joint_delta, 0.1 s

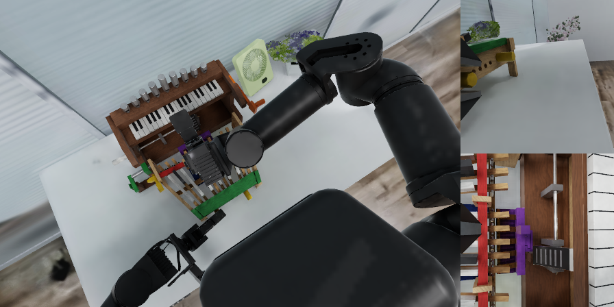R joints -80 -26 112 -113 -136 -12 -72, 408 -5 131, 42 0 -91, 0 -100 0, 0. L joints -9 57 -62 -109 -73 -19 11, 226 33 59, 18 -92 -36, 2 37 -93, 28. Camera 163 28 848, 26 -16 -95, -52 -85 0

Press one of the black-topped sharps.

R501504502505500501499500 L500500500500500500500501
